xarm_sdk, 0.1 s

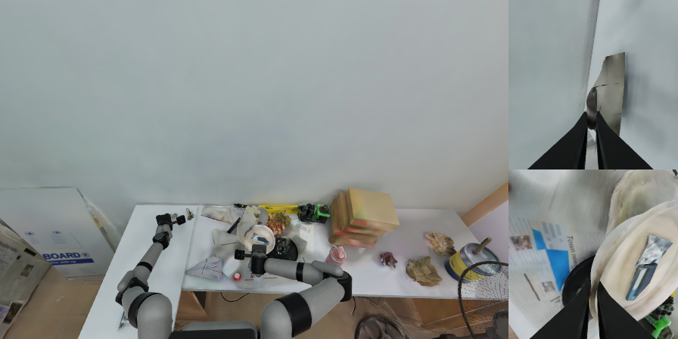R 391 -132 131, 47 -4 -88, 88 -10 47, 7. L 635 385 92, 82 23 -52, -51 -13 -85, 8. Camera -54 -70 1204, 69 -4 -72, -3 -100 3
right.set_servo_cartesian([391.2, -132.2, 130.8, 152.1, -0.6, 84.1])
right.set_gripper_position(70)
left.set_servo_cartesian([635.1, 385.0, 91.6, -121.6, 0.6, -74.9])
left.set_gripper_position(78)

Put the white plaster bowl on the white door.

right.set_servo_cartesian([390.1, -117.8, 135.1, 151.6, -0.4, 86.2])
right.set_gripper_position(0)
left.set_servo_cartesian([617.4, 370.9, 75.0, -124.8, 0.3, -75.1])
left.set_gripper_position(0)
